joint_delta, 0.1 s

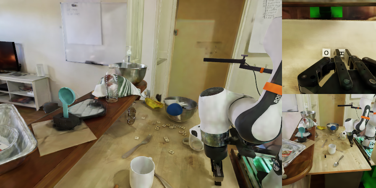R joints 12 -9 -2 -172 5 151 6, 239 51 16, -24 0 -97, 1 100 0, 17. Camera 408 570 497, 25 -91 -34, -96 -28 5

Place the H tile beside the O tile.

R500500498500500500501486
